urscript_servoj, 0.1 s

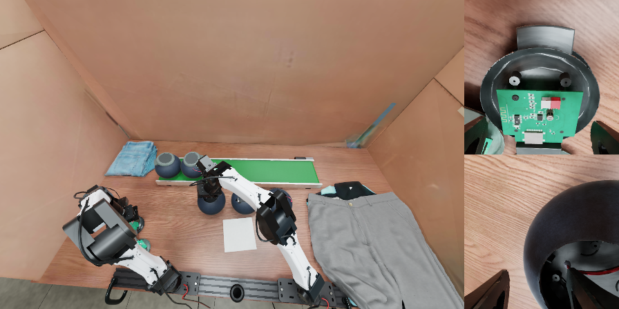R joints 47 132 118 -57 -17 34, 322 175 111, 0 42 -91, 28 -87 -41, 44. L joints 52 105 69 -55 0 21, 196 496 54, -1 -1 -100, 51 -86 1, 75. Camera -46 13 850, 64 5 -76, 6 -100 -1
servoj([0.8255, 2.3058, 2.0610, -0.9971, -0.2957, 0.5942]) # right
rq_move(135) # right
servoj([0.9153, 1.8267, 1.2008, -0.9633, -0.0073, 0.3601]) # left
rq_move(52) # left

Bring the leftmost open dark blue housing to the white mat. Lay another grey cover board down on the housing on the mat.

servoj([0.8376, 2.3364, 2.0563, -0.9617, -0.2882, 0.6047]) # right
rq_move(137) # right
servoj([0.9159, 1.8509, 1.1672, -0.9095, -0.0039, 0.3597]) # left
rq_move(54) # left
